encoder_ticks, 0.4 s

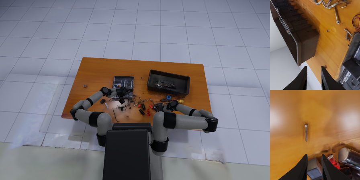R joints -44 86 -75 -126 -53 -22 -48, 257 -253 61, 1 1 -100, 38 92 1, 18. L joints -42 50 -60 -94 -61 -35 5, 442 48 138, 24 -82 -51, 1 53 -85, 18. Camera -160 -28 1261, 48 2 -87, -1 -100 -2
1553,3032,1195,619,1446,1795,1503,18,1567,2621,1368,973,1357,1648,2102,18

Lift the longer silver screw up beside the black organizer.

1564,3034,1188,627,1435,1802,1512,19,1578,2600,1379,986,1326,1632,2118,18
